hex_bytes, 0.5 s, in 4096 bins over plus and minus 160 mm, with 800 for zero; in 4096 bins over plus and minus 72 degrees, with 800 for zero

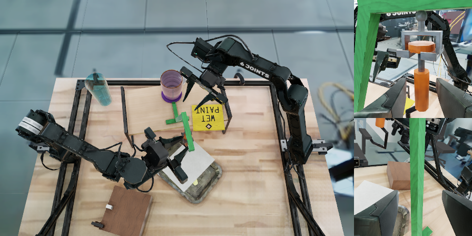R 38 776 419, -59 28 -75, -80 -28 53, 44. L 16 732 263, 80 2 60, 60 1 -80, 29. Camera 1072, -1 91 43, 100 1 0

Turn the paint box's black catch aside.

80080080080080080070E7FD7F877E8017FE7FFA0C
